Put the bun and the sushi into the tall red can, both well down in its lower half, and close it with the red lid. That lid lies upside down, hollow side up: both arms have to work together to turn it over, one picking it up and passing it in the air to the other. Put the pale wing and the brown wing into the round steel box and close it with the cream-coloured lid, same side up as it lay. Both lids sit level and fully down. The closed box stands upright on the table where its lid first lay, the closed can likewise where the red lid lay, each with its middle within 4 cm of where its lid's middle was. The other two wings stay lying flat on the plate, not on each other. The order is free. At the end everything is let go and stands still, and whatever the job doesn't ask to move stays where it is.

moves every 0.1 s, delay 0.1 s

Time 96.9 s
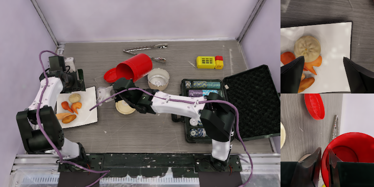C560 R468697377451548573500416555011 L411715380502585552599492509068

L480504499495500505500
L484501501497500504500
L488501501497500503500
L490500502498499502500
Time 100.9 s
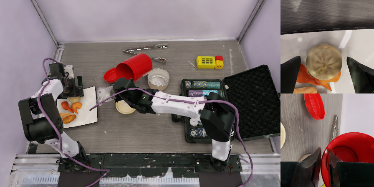C560 R468697377451548573500416555011 L402731380495588546599500511081

L501505497
L501505497
L501505497
L501505497
L501505497
L502505497
L501505497
L501505497
L501504497
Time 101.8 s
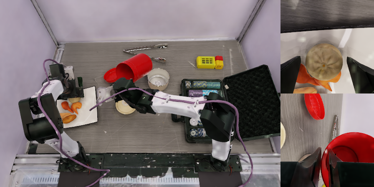C560 R468697377451548573500416555011 L402732380495589546599500511081

L501504497
L501504497
L501503498
L501503498
L501503498
L501502498
L501502498
L501502499
L501502499
L501504498
L501506497
L502508496
L502508496
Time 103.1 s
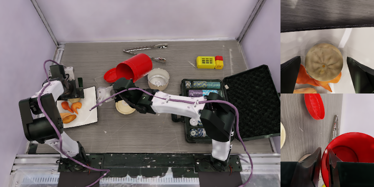C560 R468697377451548573500416555011 L402733379495589546599500511081

L501506497
L501503499
L501502500
hold
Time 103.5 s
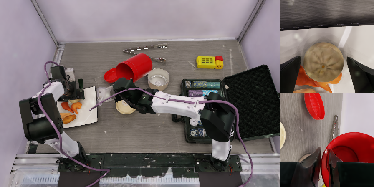C560 R468697377451548573500416555011 L402734378495589546599500511081

L501502499
L501502499
L501502499
L501502499
L501502499
L501502499
L501502499
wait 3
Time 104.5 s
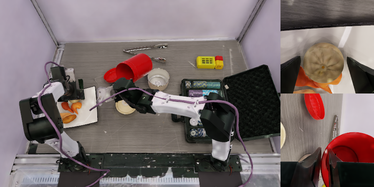C560 R468697377451548573500416555011 L402735378495589546599500511081

hold
L500500500500499500495
L500500500500499500495
L500500500500499500490
L501500500500499499490
L501500500500499499490
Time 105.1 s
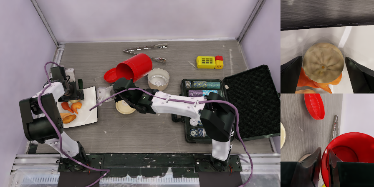C560 R468697377451548573500416555011 L402735378495589546599500511073

L500500500500500500490
L500500500500500500490
L500500500500500500490
L501500500500499499495
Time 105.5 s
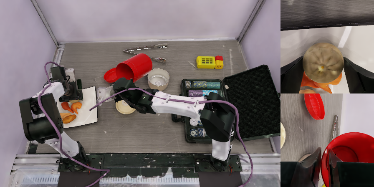C560 R468697377451548573500416555011 L402735378495589546599500511065

L501500500500500499495
L501498500500500499495
L500497500500500500505
L500495500
L500493500
L500492500
L500491500
L500491500
L500491500
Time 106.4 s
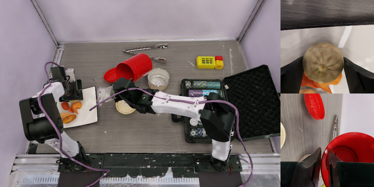C560 R468697377451548573500416555011 L402735378495589545599500511064

L500490501
L500490502
L500490502
L500490502
L500490502
L500490502
L500490503
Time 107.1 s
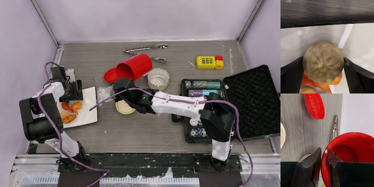C560 R468697377451548573500416555011 L402735377496590544599500511064

L499490504
L499491505
L499493504
L499496503
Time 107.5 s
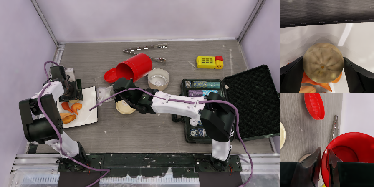C560 R468697377451548573500416555011 L402733377495590544599500511064

L499496503
L499496504
L499496504
L499496504
L499496504
L499496504
L499496504
L499496504
L499496504
L499497504
L499498503
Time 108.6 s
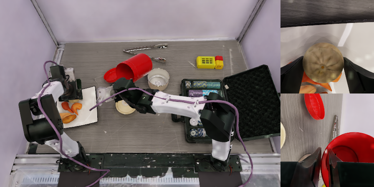C560 R468697377451548573500416555011 L402733378495589545599500511064

L499499502
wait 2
L500496501
L500492501
L500481501
L501471500
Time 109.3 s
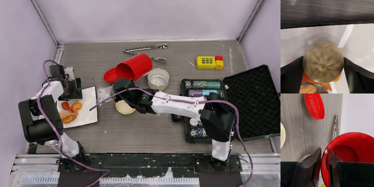C560 R468697377451548573500416555011 L402731378495589546599500511064

L509460502502499498500
L517454503503499495500
L533449505506499491500
L547445508509500488500
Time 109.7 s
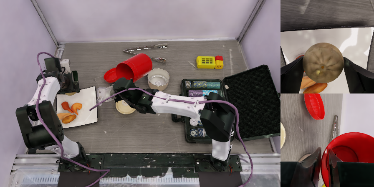C560 R468697377451548573500416555011 L402717382494585552599499513064

L559442508510502484500
L562438507511502482500
L561435505510502480500
L561435503509502479500
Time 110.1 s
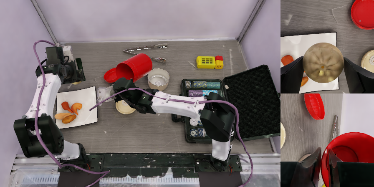C560 R468697377451548573500416555011 L417696386504577564599487510064

L564438498508504477500
L566441494508505476500
L572454486507507473500
L577463481508509470500
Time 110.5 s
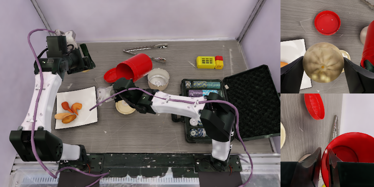C560 R468697377451548573500416555011 L435674387520565573595468503064

L579486477507511468500
L578506476507511468500
L567527484504509474500
L557533495503507479500
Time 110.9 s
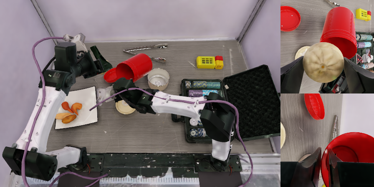C560 R468697377451548573500416555011 L456669377542551575583445491064

L544528509504504486500
L528516513504502490500
L516505513505500494500
L509502512504499496500
